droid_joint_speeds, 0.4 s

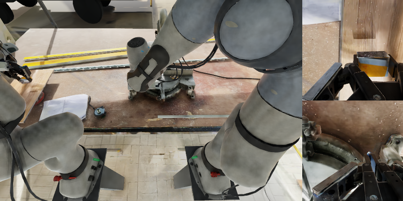R joints 58 8 -18 -140 -10 155 47, 404 23 104, 16 0 -99, -3 100 0, 8. L joints 33 20 11 -110 -5 130 40, 450 729 154, -1 1 -100, -12 99 1, 50. Camera -124 -26 705, 59 -1 -81, -2 -100 -1

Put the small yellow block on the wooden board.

[0.00, 0.00, 0.00, 0.00, 0.00, 0.00, 0.00, 1.00, 0.02, 0.14, -0.01, 0.01, -0.04, 0.12, 0.04, 0.89]
